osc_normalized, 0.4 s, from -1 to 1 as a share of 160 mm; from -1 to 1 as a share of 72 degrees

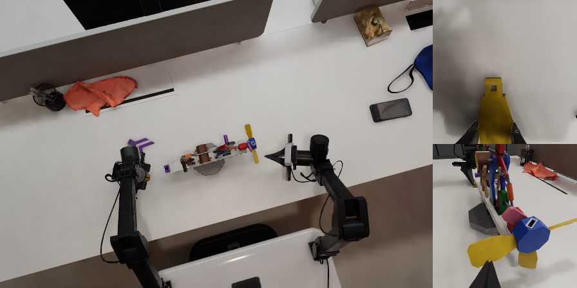R 380 -200 107, 32 93 -18, 95 -33 0, 0. L 436 279 12, 0 0 -100, 91 -41 0, 27. Camera 277 27 1353, 16 -4 -99, -26 -97 0

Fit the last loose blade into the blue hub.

[0.000, 0.000, 0.000, 0.000, 0.000, 0.000, 1.00, -0.008, 0.003, 0.176, 0.001, 0.002, 0.000, 1.00]
